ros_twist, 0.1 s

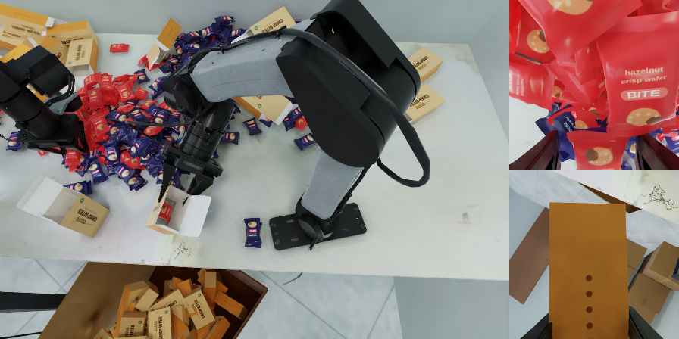R 72 -131 137, -66 58 -48, -33 -79 -52, 40. L 272 113 54, -1 1 -100, -16 -99 0, 50. Camera -121 -246 599, 43 -7 -90, -18 -98 -1

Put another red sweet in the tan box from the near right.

right_twist: {linear: {x: 0.000, y: 0.000, z: 0.000}, angular: {x: 0.00, y: 0.00, z: 0.00}}
right_gripper: {position: 0.039}
left_twist: {linear: {x: 0.000, y: 0.000, z: 0.000}, angular: {x: 0.00, y: 0.00, z: 0.02}}
left_gripper: {position: 0.020}
